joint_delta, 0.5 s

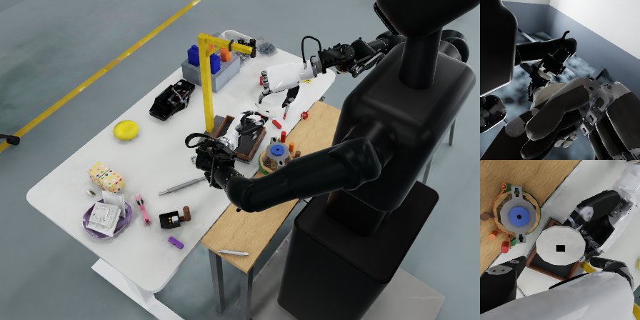R joints 50 -21 34 117 -125 37 -26, 361 12 281, 16 29 -94, 62 71 33, 72, tips -14 99 193, -13 193 199, -26 128 150, -48 134 143, -69 139 137. L joints -49 22 -20 -52 42 -46 -21, 364 32 235, -43 -81 39, 76 -56 -33, 17, tips 57 136 191, 60 177 200, 60 135 146, 80 139 136, 101 145 128. Camera -145 775 1143, 40 -48 -78, -77 -64 0

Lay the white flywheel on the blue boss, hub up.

R490514505495479504509506t500501500i500500500 L500500500500500500500483t500500500
